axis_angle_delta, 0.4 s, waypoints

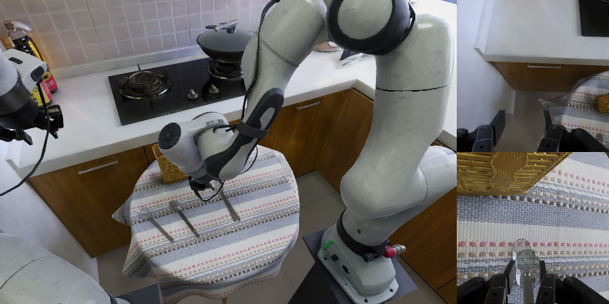R 328 -32 51, 18 -36 -92, 6 -92 38, 33. L 368 380 364, 40 11 -91, 18 -98 -4, 50. Camera -197 92 791, 65 -21 -73, -30 -95 0

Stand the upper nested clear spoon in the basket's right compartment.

right position: 3.4 0.6 11.1; rotation: 0.14 -0.99 0.08 27.8; gripper: 0.0
left position: 0.0 0.0 0.0; rotation: -0.76 -0.65 -0.06 0.1; gripper: 5.0
